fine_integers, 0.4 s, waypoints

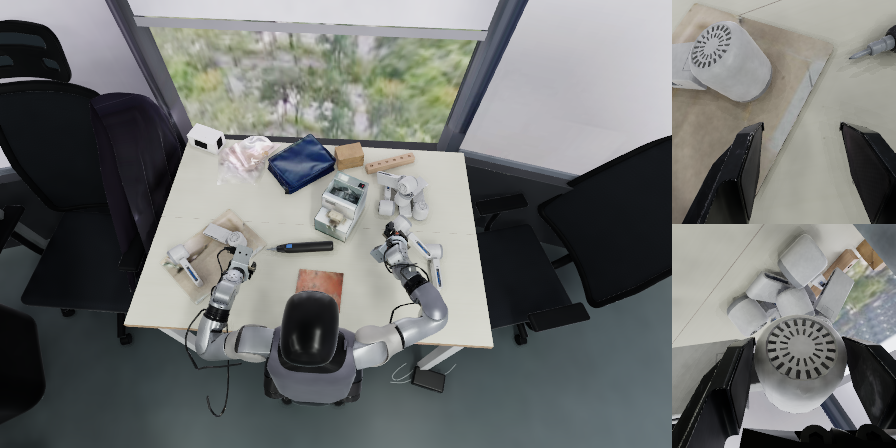R 404 -229 134, 82 -10 -56, 45 71 54, 55. L 297 252 57, 73 0 -69, -18 -96 -20, 46. Camera -177 -44 1176, 49 1 -87, 6 -100 2
40400,-22903,13378,8831,19938,3386,5474,29688,25232,5732,-27607,3792,-11904,4620

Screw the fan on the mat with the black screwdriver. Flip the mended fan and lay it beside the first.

39782,-27398,7371,16133,20435,-1203,1400,23433,34859,7096,-23830,-5214,-13666,4584
